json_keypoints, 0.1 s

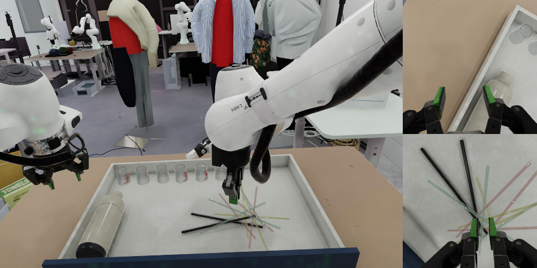R 466 -100 84, -1 1 -100, 93 -36 -1, 14. L 469 341 158, 37 20 -91, 49 -87 0, 55. Camera -97 -48 556, 89 4 -45, 1 -100 -7
{"right": {"points": [466.5, -101.8, 203.7, 449.9, -94.0, 83.9, 481.5, -106.1, 83.5]}, "left": {"points": [424.3, 317.1, 266.7, 486.8, 308.6, 158.0, 450.5, 373.8, 157.7]}}

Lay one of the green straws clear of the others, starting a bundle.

{"right": {"points": [467.5, -97.9, 201.1, 452.3, -90.3, 81.2, 483.2, -103.6, 81.1]}, "left": {"points": [424.3, 317.2, 266.6, 486.8, 308.7, 158.0, 450.6, 373.9, 157.6]}}
